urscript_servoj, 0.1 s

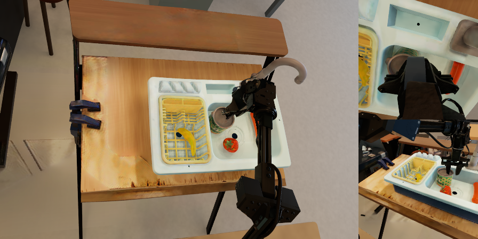R joints -17 30 -23 1 80 -35, 406 -122 57, 0 0 -100, 29 -96 0, 23. Camera 141 253 738, 32 -29 -90, -8 -96 28
servoj([-0.2960, 0.5260, -0.3979, 0.0214, 1.3981, -0.6059])
rq_move(139)

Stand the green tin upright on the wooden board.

servoj([-0.2980, 0.5254, -0.3738, 0.0281, 1.3694, -0.6051])
rq_move(255)
